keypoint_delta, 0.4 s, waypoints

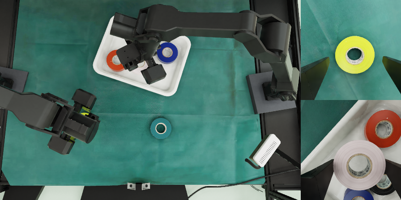R -4 723 238, -18 98 -10, -44 1 90, 72. L -188 743 41, 11 99 -5, -41 0 -91, 86. Camera 794, 4 99 16, 100 -4 0

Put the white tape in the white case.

R500512499495501510505500491 L500509501500499499500500500
